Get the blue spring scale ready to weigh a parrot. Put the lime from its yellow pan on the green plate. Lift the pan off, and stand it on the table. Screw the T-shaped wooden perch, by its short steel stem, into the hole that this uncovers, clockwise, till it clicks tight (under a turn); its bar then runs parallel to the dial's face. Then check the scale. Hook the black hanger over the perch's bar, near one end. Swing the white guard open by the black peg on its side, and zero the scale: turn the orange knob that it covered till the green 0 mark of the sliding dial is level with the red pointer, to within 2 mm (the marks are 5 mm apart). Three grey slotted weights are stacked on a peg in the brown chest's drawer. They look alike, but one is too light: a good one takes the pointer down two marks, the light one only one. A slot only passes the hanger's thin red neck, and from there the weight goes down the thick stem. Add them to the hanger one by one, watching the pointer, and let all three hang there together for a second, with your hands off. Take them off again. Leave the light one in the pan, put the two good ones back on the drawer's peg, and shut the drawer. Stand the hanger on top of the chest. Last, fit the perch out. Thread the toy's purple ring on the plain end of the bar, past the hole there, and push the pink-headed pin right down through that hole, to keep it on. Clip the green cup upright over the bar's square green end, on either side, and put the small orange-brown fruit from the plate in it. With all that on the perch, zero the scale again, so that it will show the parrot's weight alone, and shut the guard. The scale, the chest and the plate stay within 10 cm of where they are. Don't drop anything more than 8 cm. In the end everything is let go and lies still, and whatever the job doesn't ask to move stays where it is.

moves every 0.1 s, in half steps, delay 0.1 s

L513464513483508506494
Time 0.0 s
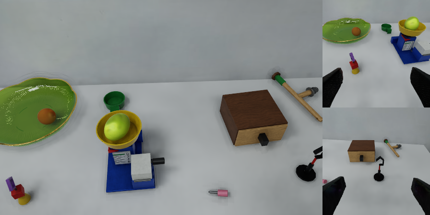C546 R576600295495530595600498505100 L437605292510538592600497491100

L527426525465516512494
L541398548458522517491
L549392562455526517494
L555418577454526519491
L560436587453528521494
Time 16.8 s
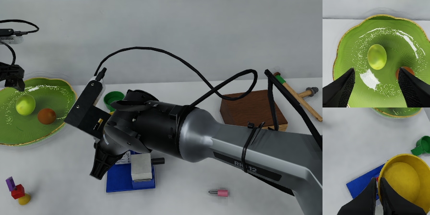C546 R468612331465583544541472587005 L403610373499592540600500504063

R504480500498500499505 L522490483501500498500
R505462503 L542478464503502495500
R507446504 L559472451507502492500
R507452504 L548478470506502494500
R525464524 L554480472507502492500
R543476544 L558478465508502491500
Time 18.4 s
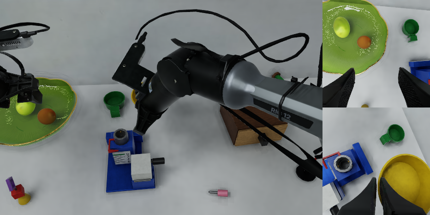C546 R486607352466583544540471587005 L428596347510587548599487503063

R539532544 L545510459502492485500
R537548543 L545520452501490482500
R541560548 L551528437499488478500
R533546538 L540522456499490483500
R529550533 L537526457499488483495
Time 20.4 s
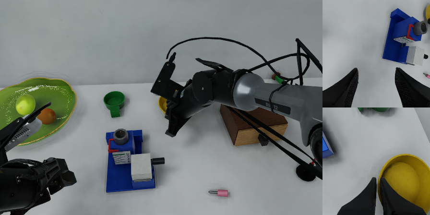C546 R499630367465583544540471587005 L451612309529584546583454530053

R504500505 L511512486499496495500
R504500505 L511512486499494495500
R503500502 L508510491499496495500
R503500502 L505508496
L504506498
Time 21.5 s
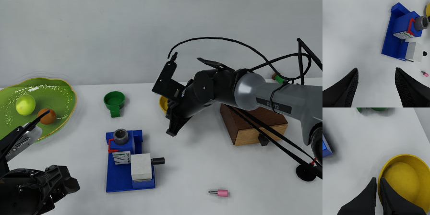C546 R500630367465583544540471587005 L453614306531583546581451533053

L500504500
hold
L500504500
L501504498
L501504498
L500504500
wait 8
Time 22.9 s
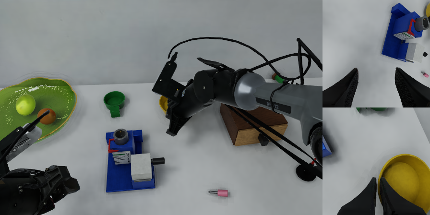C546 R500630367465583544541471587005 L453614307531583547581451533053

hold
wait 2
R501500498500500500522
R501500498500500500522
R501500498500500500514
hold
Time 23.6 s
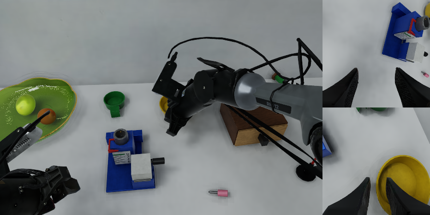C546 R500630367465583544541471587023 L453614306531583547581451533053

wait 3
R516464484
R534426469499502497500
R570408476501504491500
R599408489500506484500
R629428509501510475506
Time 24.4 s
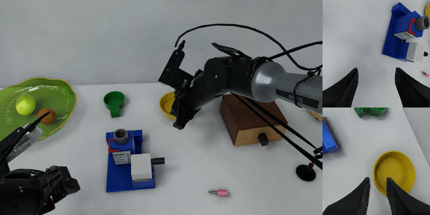C546 R506619365466583545541470586024 L453614306531583547581451533053

R643442517498512471506
R650450522499510467506
R650448526499508467500
R651456531500498461500
R653468533499490455500
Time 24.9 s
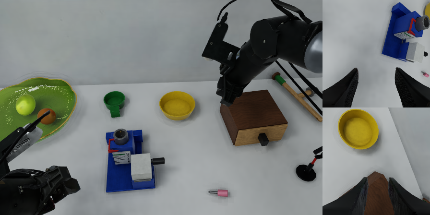C546 R534607370485587547541463583030 L453614306531583547581451533053

R655494534493474445500
R653516535487464439500
R651540536479454437500
R650552538475450436500
R650556538472446437500
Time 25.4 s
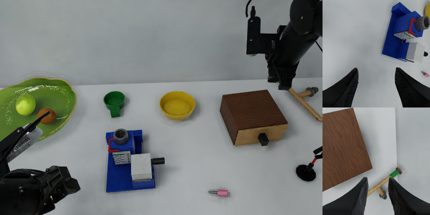C546 R565607378507590542509457590030 L453614306531583547581451533053

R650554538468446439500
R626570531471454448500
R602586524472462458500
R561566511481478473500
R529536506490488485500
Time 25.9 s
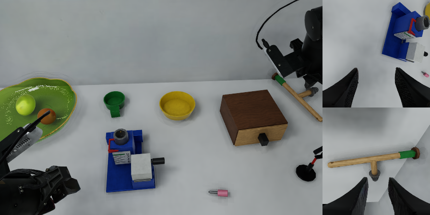C546 R590621385526592531467478592030 L453614306531583547581451533053

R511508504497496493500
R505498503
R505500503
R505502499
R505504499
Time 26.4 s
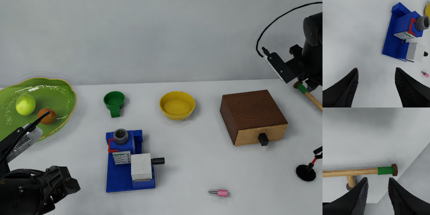C546 R592623386527591530464481591030 L453614306531583547581451533053

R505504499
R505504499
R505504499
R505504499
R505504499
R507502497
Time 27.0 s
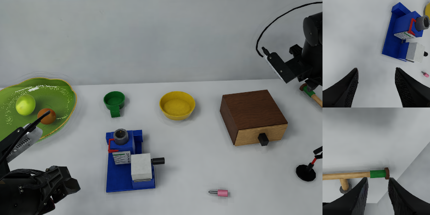C546 R592623386528591530464481591030 L453614306531583547581451533053

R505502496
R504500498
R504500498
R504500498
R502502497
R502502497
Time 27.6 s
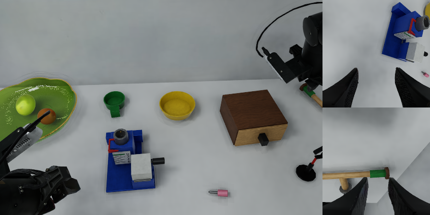C546 R592623386528591530463481591030 L453614306531583547581451533053

R502502497
R502502497
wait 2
R502502497
hold
R526506480495502497500
R546510465490504497500
R560512457489504496500
R546500469493502496500
R538496476496502495500
R529494482
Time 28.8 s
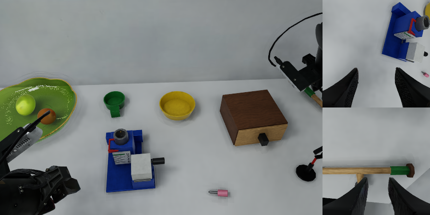C546 R601626379531592522466489593030 L453614306531583547581451533053

R527496481497500498500
R525496485
R522494487498500499500
R517494487
R515494490499500497500
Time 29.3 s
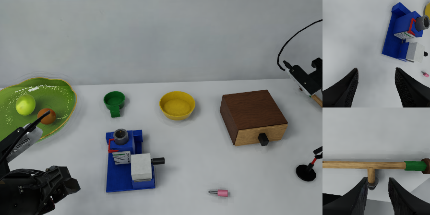C546 R606627376532593519466493594030 L453614306531583547581451533053

R515494490
R514494492499500497500
R514494492
R509494496
R504494498
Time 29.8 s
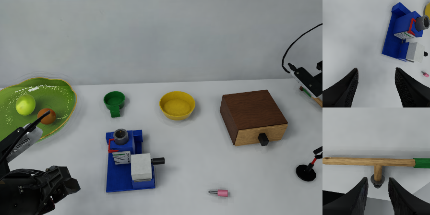C546 R609627374534593517467495594030 L453614306531583547581451533053

R500492500
R500492500
R500492500
R500492500
R499492502
R499492502
R499494502
R499494502
R499494502
R499494502
R499496502
R499494502
R499496502
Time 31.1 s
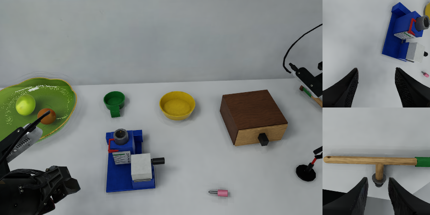C546 R609627373534593517467495594030 L453614306531583547581451533053

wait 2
R505512503
R509522505
R509526505
R510532503
R510534503
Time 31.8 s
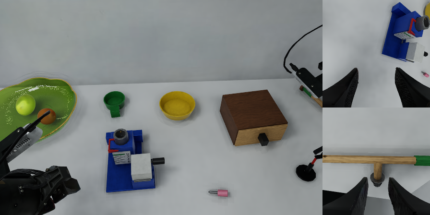C546 R610627374534592519466493594030 L453614306531583547581451533053

R509534501
R509530501
R508528502
R508530502
R506528501
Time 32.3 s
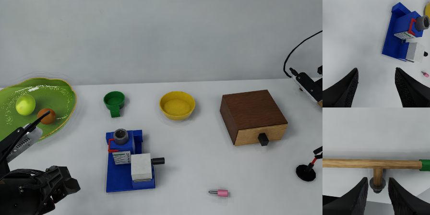C546 R611631375534592519466493594030 L453614306531583547581451533053

R504522500
R504516500
R503514499
R502514497
R501514498
R501514498
R501512498
R501512498
R501512498
R501512498
R501512498
R501510498
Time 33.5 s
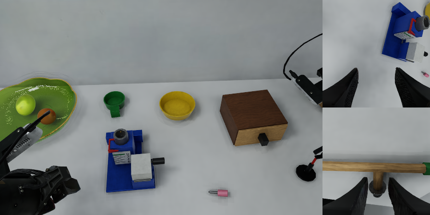C546 R612633375534592519466494594030 L453614306531583547581451533053

R503506499
hold
hold
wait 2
R499500502502500501493
R499500502502500501493
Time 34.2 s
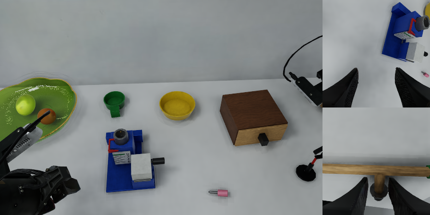C546 R612635375534592518466494594029 L453614306531583547581451533053

R500500500500500500486
R498500499500500500486
R498500499500502500488
R498500499500502500490
R498500499500500500491
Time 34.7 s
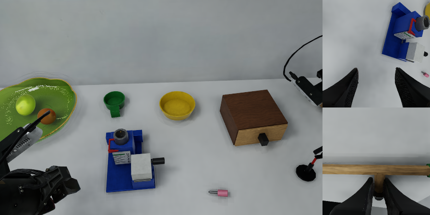C546 R612635375534592518466494594014 L453614306531583547581451533053

R498500499500500500495
R498500499500500500495
R499500497500500500495
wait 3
R494458494
R491414492
R482378492502502501490
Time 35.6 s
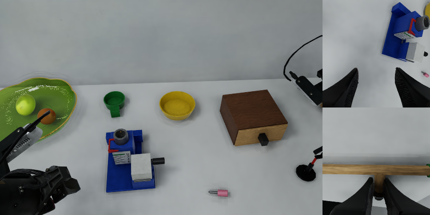C546 R612633375534592518466494594014 L453614306531583547581451533053

R473354495507502504490
R431368503524514514490
R391390507537524524490
R350418509550538537490
R327440509556546547490
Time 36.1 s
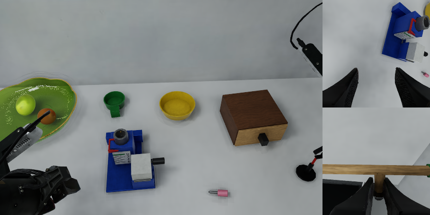C546 R604610374531592525477482596014 L453614306531583547581451533053

R321448503553550555490
R324448498549552562490
R332444486544554568490
R337442477539554572490
R341442466534554576490
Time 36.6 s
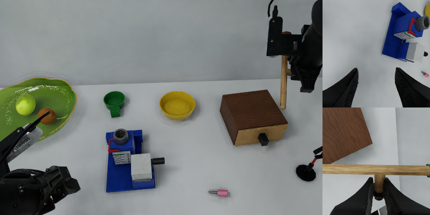C546 R570602373512588546523452585014 L453614306531583547581451533053

R346444458527552579490
R353444450521550582490
R360444445517548585490
R367444438512546586490
R372444433507544586490
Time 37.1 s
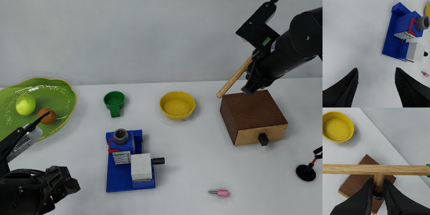C546 R542594363489580558573466560014 L453614306531583547581451533053

R362458451511526576490
R351472470517510566490
R344488489527490549490
R343496498533480538490
R346506493535474530490
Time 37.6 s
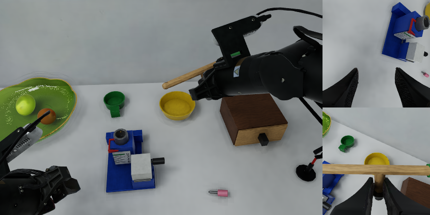C546 R515591354464565567587497549014 L453614306531583547581451533053

R348510482534470529490
R351506465533468527490
R354502453532466528490
R364506440532468528490
R371510431528468531490
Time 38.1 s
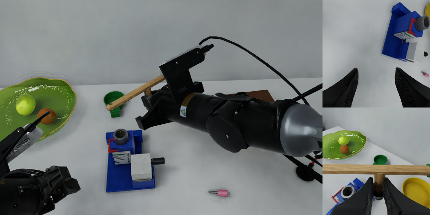C546 R486597349441543568576501565014 L453614306531583547581451533053

R413520451521478524490
R451528473512488514490
R479514492507496509490
R488500497506498506490
R490488497504498505490
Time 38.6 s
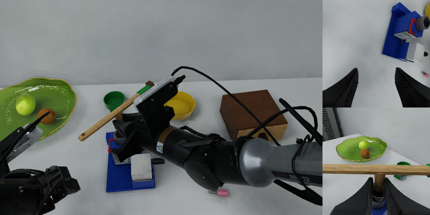C546 R474604341430531564568501574014 L453614306531583547581451533053

R490484497504498505490
R490486497504500505490
R490486497504500505490
R490486497
R492486498
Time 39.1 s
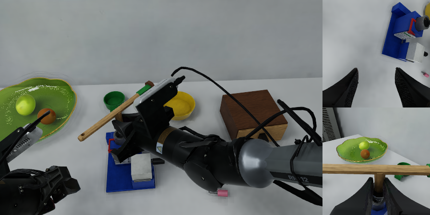C546 R474604341429530564567501574014 L453614306531583547581451533053

R492488498
R492488498
R494490499
R494490499
R494490499
R494490499
R494490499
R494490499
R496492500
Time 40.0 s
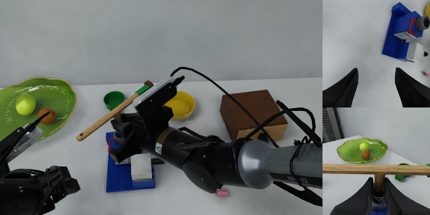C546 R473603341429529564567501574014 L453614306531583547581451533053

R497492501
R497494501
R497494501
R497494501
R497494501
R497496501
R497494501
R499496502
R498504503
R497512505
R498518503
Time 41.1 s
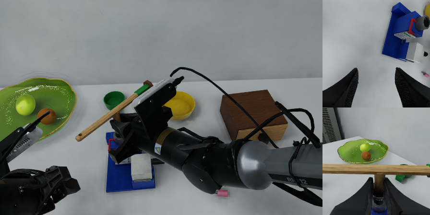C546 R473603341429528564567501574014 L453614306531583547581451533053

R498520503
R499518502
R500518500
R500518500
R501522498
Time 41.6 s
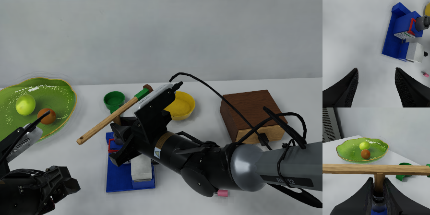C546 R472606341429528564567501574014 L453614306531583547581451533053

R501518498
R501514498
R501510498
R501508498
R501508498
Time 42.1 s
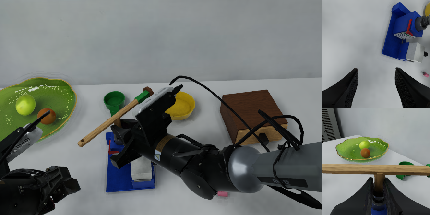C546 R472608341428527564567501574014 L453614306531583547581451533053

R501508498
R501506498
R502504501
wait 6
R503504499
R504506498
R505508499
R505508499
R503506499
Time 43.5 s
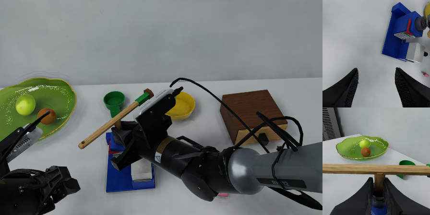C546 R473609341428528564567501574014 L453614306531583547581451533053

R503504499
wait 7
R502504501498514499490 L474488517482484492495
R502508501498530499490 L446478536463470485495
R503508502498544499490 L424466550449458479491
R502508504498548499490 L419464550444454481493
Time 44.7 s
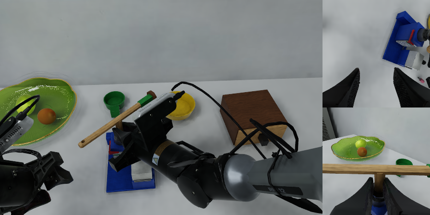C546 R473610341435527571574501568014 L449612311531586541574451546047

R503506502498548499490 L444478527460470488500
R502504501497548498490 L470488508478484494500
R502502501498548499490 L489498496491496499500
R502500501498548499490 L496498495
R502500501498548499490 L497498498
